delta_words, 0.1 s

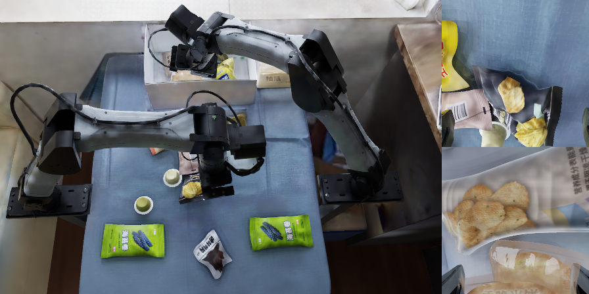R -90 810 568, -30 92 24, 95 31 0, 79. L -16 773 249, 0 100 0, 18 0 -98, 97. Camera 860, 0 92 38, 100 0 0

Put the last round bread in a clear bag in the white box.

R left 1 down 1 near 4 tipaway 0 close 2 L right 0 open 1
